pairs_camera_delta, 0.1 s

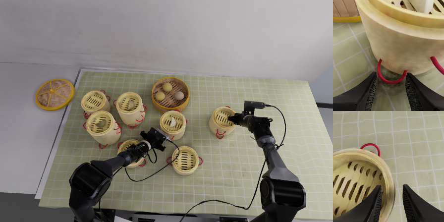R 361 36 903, 5 -6 100, 99 11 -5, 27. L -37 132 948, 44 -21 88, 80 54 -27, 40. Camera 926, 1 -46 -89

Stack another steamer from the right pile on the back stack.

R: position x=-1 y=+4 z=+20 rotation rx=+0.0 ry=+0.3 rz=+0.7 grip=-3 | L: position x=+0 y=+0 z=+0 grip=-40
